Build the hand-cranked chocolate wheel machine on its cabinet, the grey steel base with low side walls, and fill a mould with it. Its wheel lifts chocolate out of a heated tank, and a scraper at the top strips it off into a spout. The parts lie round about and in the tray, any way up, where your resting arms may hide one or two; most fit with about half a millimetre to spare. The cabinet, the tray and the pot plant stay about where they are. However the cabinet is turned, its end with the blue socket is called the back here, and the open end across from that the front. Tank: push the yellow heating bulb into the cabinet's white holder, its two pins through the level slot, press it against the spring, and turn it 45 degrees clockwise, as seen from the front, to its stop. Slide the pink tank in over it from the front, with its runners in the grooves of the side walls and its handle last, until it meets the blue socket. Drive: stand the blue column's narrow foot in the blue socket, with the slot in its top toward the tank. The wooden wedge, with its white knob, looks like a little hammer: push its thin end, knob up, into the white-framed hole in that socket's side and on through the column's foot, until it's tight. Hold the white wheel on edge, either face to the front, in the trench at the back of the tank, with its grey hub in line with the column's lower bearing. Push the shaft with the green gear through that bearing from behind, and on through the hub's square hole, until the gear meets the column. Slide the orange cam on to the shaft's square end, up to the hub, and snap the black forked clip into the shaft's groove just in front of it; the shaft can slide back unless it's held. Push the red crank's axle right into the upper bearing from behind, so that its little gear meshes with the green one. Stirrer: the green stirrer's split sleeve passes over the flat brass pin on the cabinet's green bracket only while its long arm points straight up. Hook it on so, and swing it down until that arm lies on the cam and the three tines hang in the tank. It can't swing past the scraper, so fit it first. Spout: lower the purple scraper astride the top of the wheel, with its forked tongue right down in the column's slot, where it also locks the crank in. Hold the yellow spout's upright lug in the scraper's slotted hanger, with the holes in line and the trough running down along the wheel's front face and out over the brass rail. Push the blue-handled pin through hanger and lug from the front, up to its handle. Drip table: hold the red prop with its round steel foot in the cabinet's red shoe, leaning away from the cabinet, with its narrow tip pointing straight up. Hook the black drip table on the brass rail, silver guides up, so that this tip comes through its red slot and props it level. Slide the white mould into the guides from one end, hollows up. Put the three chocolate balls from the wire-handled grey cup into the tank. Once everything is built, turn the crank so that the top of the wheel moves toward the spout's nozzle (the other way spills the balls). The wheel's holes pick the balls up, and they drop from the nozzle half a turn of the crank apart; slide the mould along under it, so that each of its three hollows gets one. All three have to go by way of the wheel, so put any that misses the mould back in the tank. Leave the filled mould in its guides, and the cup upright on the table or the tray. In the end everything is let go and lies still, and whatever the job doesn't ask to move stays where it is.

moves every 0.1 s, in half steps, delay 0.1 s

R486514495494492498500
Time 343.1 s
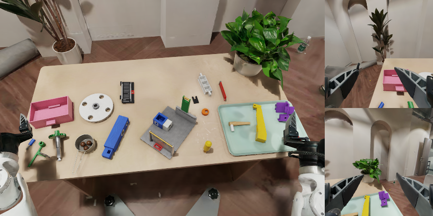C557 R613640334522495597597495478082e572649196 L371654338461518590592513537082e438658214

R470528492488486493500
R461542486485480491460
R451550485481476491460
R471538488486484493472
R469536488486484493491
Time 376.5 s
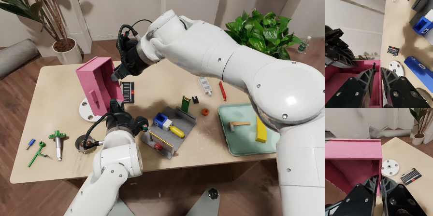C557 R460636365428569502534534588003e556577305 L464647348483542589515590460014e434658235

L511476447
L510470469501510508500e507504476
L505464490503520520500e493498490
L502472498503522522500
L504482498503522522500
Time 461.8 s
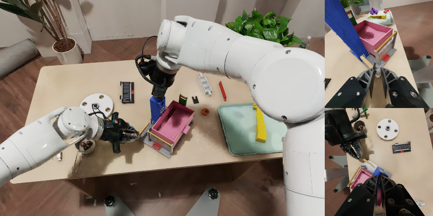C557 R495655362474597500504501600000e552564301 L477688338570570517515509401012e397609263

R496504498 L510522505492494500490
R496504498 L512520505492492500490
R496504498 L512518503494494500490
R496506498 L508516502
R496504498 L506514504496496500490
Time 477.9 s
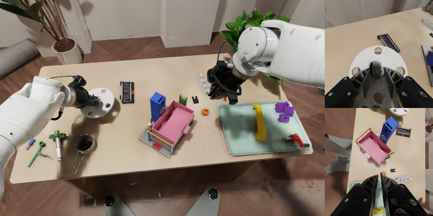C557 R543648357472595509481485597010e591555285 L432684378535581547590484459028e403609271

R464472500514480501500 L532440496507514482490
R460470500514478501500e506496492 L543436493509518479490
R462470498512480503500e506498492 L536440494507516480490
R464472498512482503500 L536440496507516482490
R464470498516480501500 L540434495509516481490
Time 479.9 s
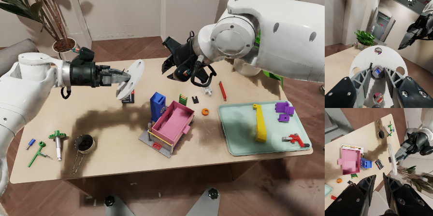C557 R503616356450582527426443536017e588548282 L474631364596524515525454415028e406607276

R466478498510482501500 L504484504
R474482500508486500500 L500488504
R480486501508490500500 L500490502
R488494499504494500500 L500490502
R488494499502494502500 L500490502
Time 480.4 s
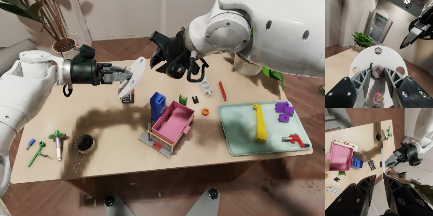C557 R495611356446579527422440520017e586548283 L475629364597522513523454414028e406606277

R488492499504494502500 L500492502
R488494499504494500500 L500496502
R486494499504492500500
R486492501504492500500
R492496500
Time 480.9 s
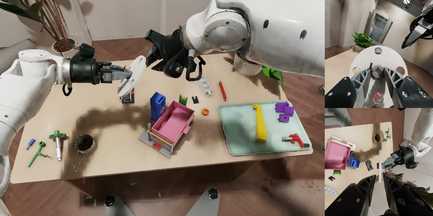C557 R493609356443578527422439513017e585548283 L475628365597522514523455414028e406606277

R496500500
hold
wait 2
R488516503
R477528509
R484524505
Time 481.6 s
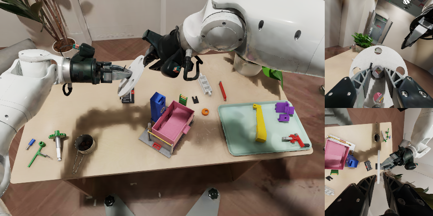C557 R490610357443578527422438511017e584548284 L475628365597522514522455414028e406606277

R488520503
R488520507
R488522505
R490518505
R494512504
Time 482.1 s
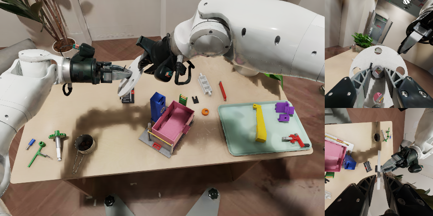C557 R487615358443578526422439511017e581550287 L475628365597522514522455414028e406606277

R494512504
R494512506
R494514504
R494514504
R496508504500502500483
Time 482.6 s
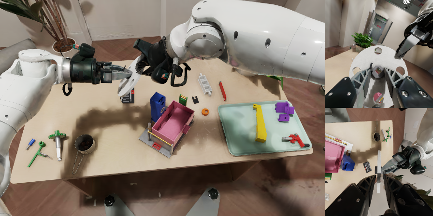C557 R485617359443578526422439511017e579551289 L475628365597522514522455414028e406606277

R500504502500502500483
R500502500500500500493
R500500500500500500493
R500500500500500500493
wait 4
L502500498500500500514
L502500498500500500512
L500500500500500500510
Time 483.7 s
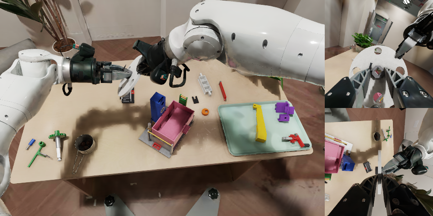C557 R484618359443578527422439512008e579551289 L475628364597522514522455414034e406606277

L496502502
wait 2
L480498499504502502500
L462494496508504506500
L448494493517506515500
L447496487523512519500
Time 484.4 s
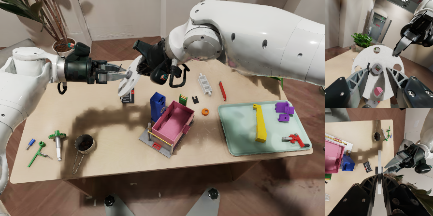C557 R484618359443578527422439512008e579551289 L470627363596525512521460411039e406605276

L455508477525512520500
L464520468525512522500
L475530458525514522500
L483530457525516522500
L487534455523514521500
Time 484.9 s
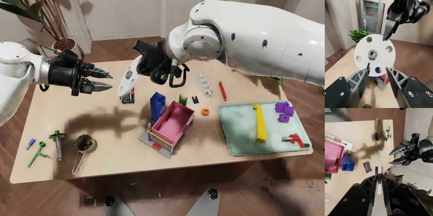C557 R484618359443578527422439512008e579551289 L460631356591540509515486402039e400601271

L489534455523514519500
L491530459521514517500
L492526465517510515500
L489528481513516515500
L484536493511522517500
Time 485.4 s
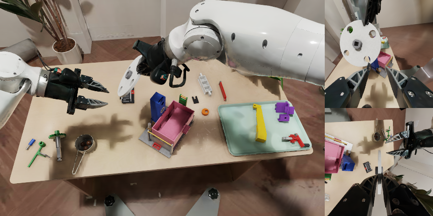C557 R484618359443578527422439512008e579551289 L457639347584554507504507400039e395599263

L480538505511524519500
L476538504513526521500
L476536504513526521493e518484531
L476536502513526521493e518482529
L470538502513526523500
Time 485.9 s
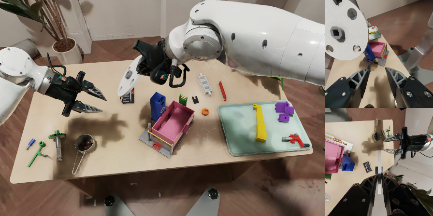C557 R484618359443578527422439512008e579551289 L451648347573568495478518404035e399598270

L468536502513526521500
L466532502513526521500
L464530500513526521500
L464526500513526521500e509474513
L460526498513526523500e507472510
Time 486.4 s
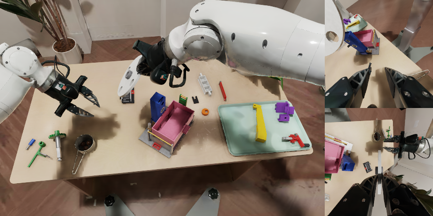C557 R484618359443578527422439512008e579551289 L442657347557581489451523416033e403596275

L458524497513526523500
L460522498513528521500
L462520498513528521500
L462520498513526521500
L462518498513526521500e496474496
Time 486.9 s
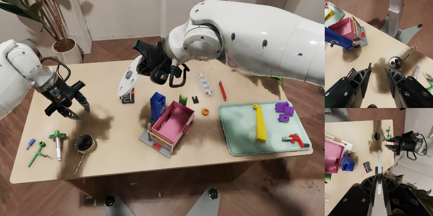C557 R484618359443578527422439512008e579551289 L431663347536593488428520434033e403592275

L460518496513528521500e494472494
L454518491511528523500
L456518493511526521500
L460516498513526521500
L462514496513528519500
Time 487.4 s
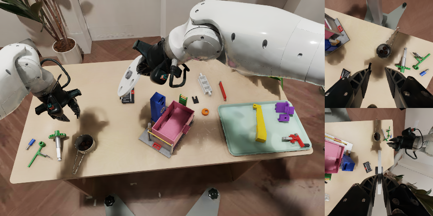C557 R484618359443578527422439512008e579551289 L419667346514599494411510456033e401588273

L464516494513528519500
L462516496513526519500
L454522495507516510500e508426500
L435528488500506504500e519422513
L415532487498500506500
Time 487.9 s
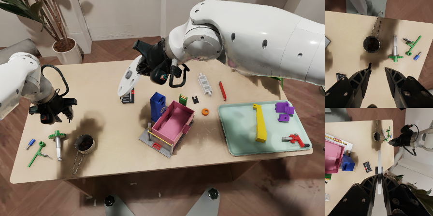C557 R484618359443578527422439512008e579551289 L410672347502600503403503476033e399583269

L439520488498498508500
L464518492
L470520500e509498513
L464524496e511500513
L468518496
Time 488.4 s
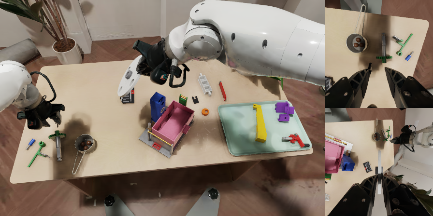C557 R484618359443578527422439512008e579551289 L398678345500600503403501476033e401578271

L480512499
L490514499
L494514500
L498514502e515492517
L498514502e519488519
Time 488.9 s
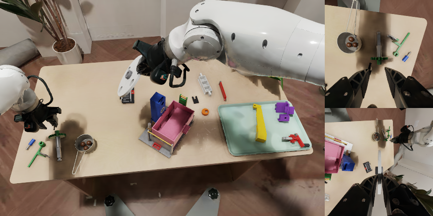C557 R484618359443578527422439512008e579551289 L395682345500600503403500475033e402580273

L490514497
L492514498
L496510500
L498504502e511494511
Le509492511
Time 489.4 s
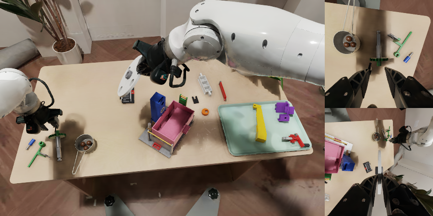C557 R484618359443578527422439512008e579551289 L394685344499600502403500475033e404579275

L494498500
hold
hold
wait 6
L500520502
L500538504498500500500
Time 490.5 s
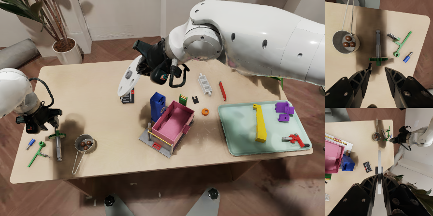C557 R484618359443578527422439512008e579551289 L394685345499600503403500475033e406578276

L500532500
L500524502
L500526502e517510519
L500528500e519510521
L494522496
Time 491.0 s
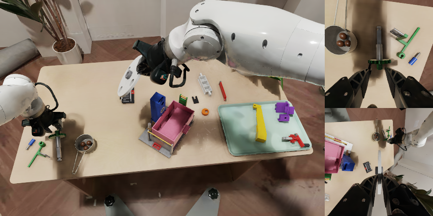C557 R484618359443578527422439512008e579551289 L394693346499600502403500476033e408582280

L496516498498498500500
L500514500
L502514498
L504516498
L504516500e517504515
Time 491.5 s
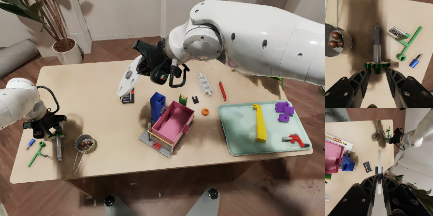C557 R484618359443578527422439512008e579551289 L393697345499600501403499475033e410585282

L502510502e519502515
L494504498498500502467
L496500500500500500467
L502502498500500500482
L500502496498500500485
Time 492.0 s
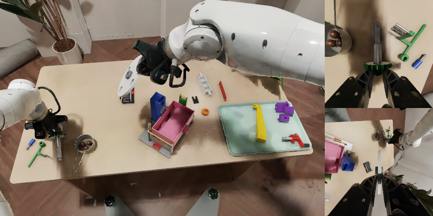C557 R484618359443578527422439512008e579551289 L393698346499600501403500475016e412585284

L500502496498500500485
L500502498500500500485
hold
hold
hold
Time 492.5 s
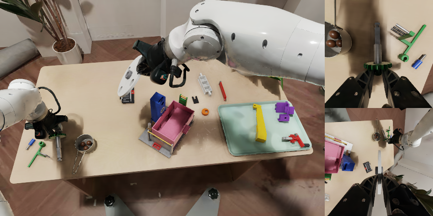C557 R484618359443578527422439512008e579551289 L393698345499600501403500475016e412585283

hold
R520500501496502496493 L500480498502498494490
R540502502495506490493 L500460500505498488490
R562496510493510488493 L505444512511494481490
R571494510489512485493 L515438519514492475490
R547494511495508490493 L511458515509496483490
R546494507495508490493e516504495 L516472525509496485490
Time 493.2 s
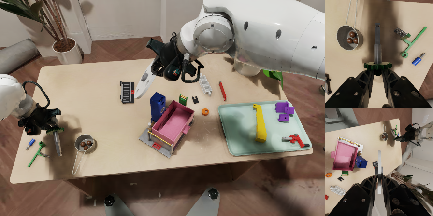C557 R496619359453585524417448521008e581549287 L395688347513599508405515472016e407580279

R564498500491510485493e520504493 L526474536511494479490e507500508
R566496502491510489493 L524472540513494479490e509502511
R566496496491510487493 L524476540511494481490
R573496493489512483493 L535476544513492477490
R559494494493510488493 L532480538511494481490
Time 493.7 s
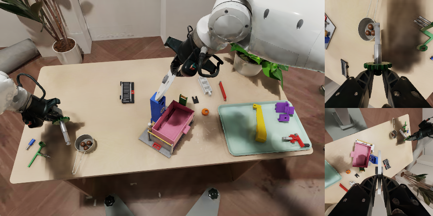C557 R512619358466592519413462532008e584549285 L402681356531593519412536470016e408581280

R547502491495508490493 L540482537513494479490
R545514483491508487493 L552480541516492473490
R529512486493506492493e512508499 L538484528511496481490
R499524490495506492493e493510512 L536486528511496481490
R475544486491508489493 L552482537516492473490
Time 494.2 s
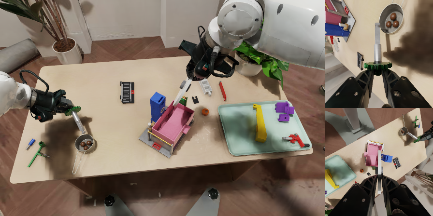C557 R522621355477596515413473540008e585548284 L413677364547583531422555471016e408585280

R477538485493504490493 L541488525509494481490
R471538490493506488493 L541488521509496483490e506504506
R460546492489510485493 L552484527513494477490
R460546492489506485493 L545494519509496481490
R464546498491506485493 L551490521511494477490
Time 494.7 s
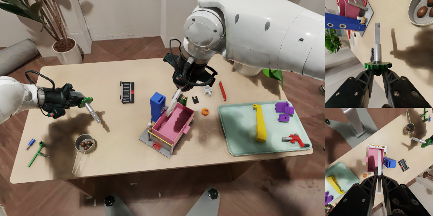C557 R515631353488599508414486548008e575550290 L424674372559568542436572474016e408588281

R466550502489508485493 L562484530516492471490
R476540501493504490493e458528525 L547490517509496479490
R486532503494504494493 L547492519509496481490
R488532505492506494493 L560482530516494473490
R490526503494504494493 L549490517509496481490
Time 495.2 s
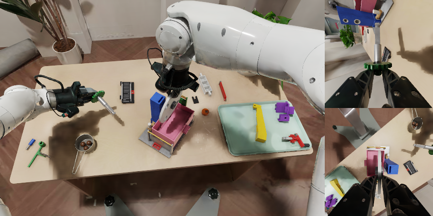C557 R508641353498600502416497554008e564555296 L437671378569549553454586479016e409592282

R496514502 L547492517509494481490
R502504502 L560486528516492473490
L551494515509498479490
L549494517509496481490
Re492490496 L553488525515492477490
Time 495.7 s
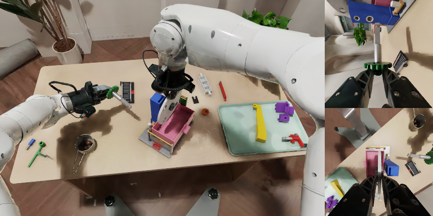C557 R507643354500600500416500554008e560557297 L450669382574530560472595486016e412600284

Re492490496 L551496513511496481490e514540503
R502496502 L536502508509496483490e512538499
L529500510509494483490
L534506504507496484490
L526502504507498488490
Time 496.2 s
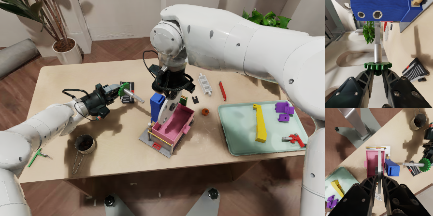C557 R508643354500600500416500555008e559556297 L461670385575512565489599494016e416608285

L516500503504498492490
L508500502504498494490
L508502500504498492490
L510506499504498492490
Re492492496 L508506497504498494490
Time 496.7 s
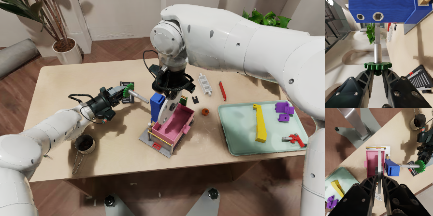C557 R508643353500600500416500555008e559556297 L465671385575505567496600498016e419613285

Re492490496 L508506499504498494490
L506504498504498494490
L504500500
L500496504
L500492504
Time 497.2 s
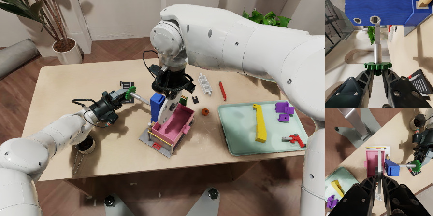C557 R508643353500600500416500555008e558555296 L466674383574501567499600500016e421617285

L500494502
L500494502
L498494504
L498494504
L498496502
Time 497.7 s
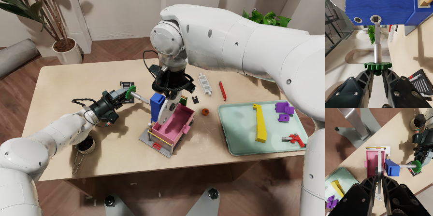C557 R508643353500600500416500555008e558555296 L466673384574500567499600500016e421617285

hold
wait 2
R498506502
R496510504
R496512504
R496514504
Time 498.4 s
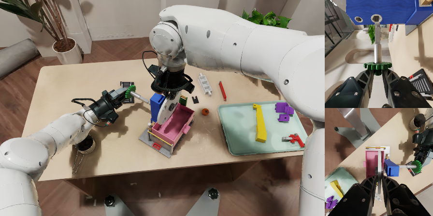C557 R507644354500600500416500555008e557556297 L466673384574500568499600501016e421617285

R496516504502500498493
R496514502
R496514500
R496516502
R496514504
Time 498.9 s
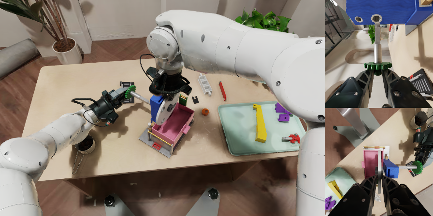C557 R506647354500600501416500554008e556557297 L466673384574500568499600501016e421617285

R496514504
R496516504
R498514504
R500514502
R500516502
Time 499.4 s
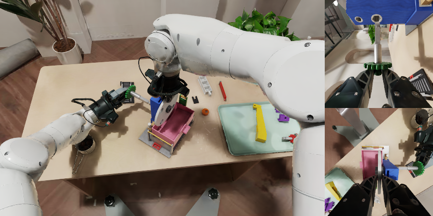C557 R504650355500600501416500554008e554559298 L466673384574500568499600501016e421617285

R500514500
R500514500
R500516502
R502516502
R502516500
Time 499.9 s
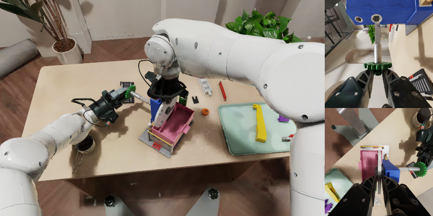C557 R504653355500600501416500554008e554560299 L466673384574500568499600501016e421617285

R500516500
R500514500
R500516500
R502516502
R502514500
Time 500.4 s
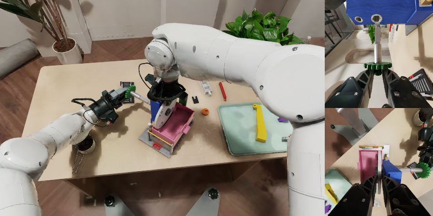C557 R504656356500600501416500554008e553562300 L466673384574500568499600501016e421617285

R502508500
R500504500
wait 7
R500502500502500498493 L504500498
L508500497
L512500495498500498490
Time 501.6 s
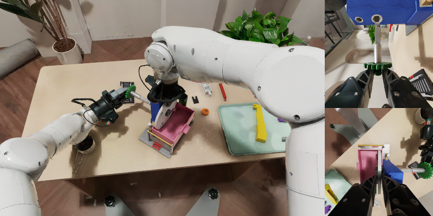C557 R504658356501600502416500555008e553563300 L466673384574500567500600501016e421616285

L512500493
L510500495
L508500497
L506502496
L506502494
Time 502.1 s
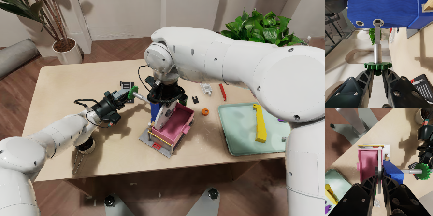C557 R504658355501600502416500555008e553563300 L469672382574500567501600500016e420615285

L510502493
L512502493
L512502493
L510500493
L512500493
